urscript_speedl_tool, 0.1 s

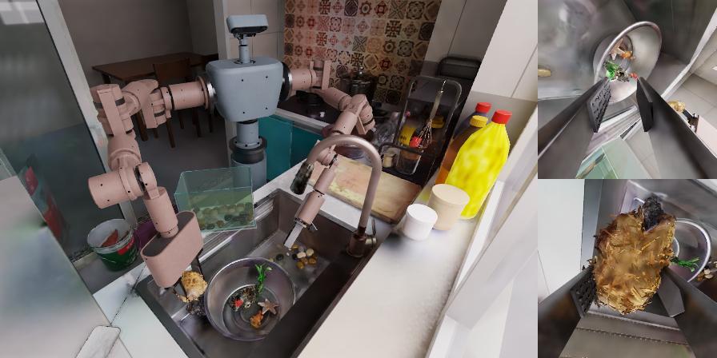R -195 618 423, 12 99 -6, 35 1 94, 57. L 66 703 644, -52 65 -56, -1 -66 -75, 30. Camera 706, 0 56 83, 100 0 0

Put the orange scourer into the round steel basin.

speedl(in_tool([-0.071, 0.016, 0.078, 0.13, -0.20, -0.04]), a=5) # right
rq_move(94) # right
speedl(in_tool([0.000, 0.000, 0.000, 0.00, 0.00, 0.00]), a=5) # left
rq_move(164) # left
